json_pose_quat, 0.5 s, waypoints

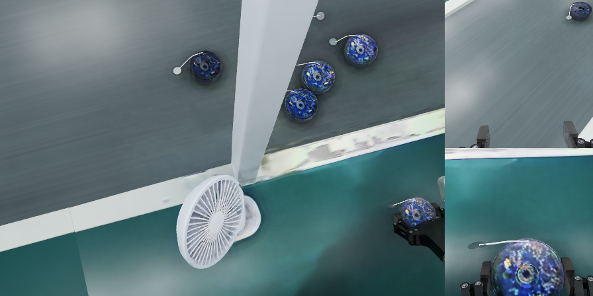R 275 -321 56, 54 19 -82, 34 -94 1, 65. L 259 425 210, 74 -32 -58, -40 -92 -1, 71. Camera 154 24 1054, 22 2 -98, 7 -100 0
{"right": {"position": [0.275, -0.321, 0.056], "rotation": [0.049, -0.940, -0.164, -0.295], "gripper": 0.065}, "left": {"position": [0.259, 0.425, 0.210], "rotation": [0.091, 0.871, -0.185, 0.447], "gripper": 0.071}}

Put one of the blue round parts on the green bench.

{"right": {"position": [0.251, -0.326, 0.031], "rotation": [0.059, -0.937, -0.194, -0.284], "gripper": 0.053}}
